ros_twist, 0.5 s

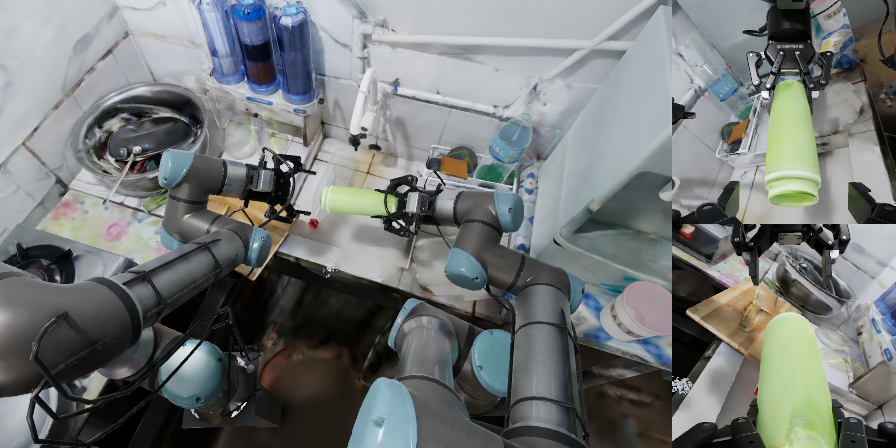R 368 -89 214, 45 69 -57, 86 -17 48, 55. L 380 67 249, 16 -83 -54, -85 16 -50, 88. Camera -136 36 986, 51 -3 -86, -4 -100 1

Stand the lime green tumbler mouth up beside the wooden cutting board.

right_twist: {linear: {x: 0.000, y: 0.000, z: 0.000}, angular: {x: 0.00, y: 0.00, z: 0.00}}
right_gripper: {position: 0.015}
left_twist: {linear: {x: 0.004, y: -0.036, z: -0.024}, angular: {x: 0.00, y: 0.00, z: 0.00}}
left_gripper: {position: 0.088}
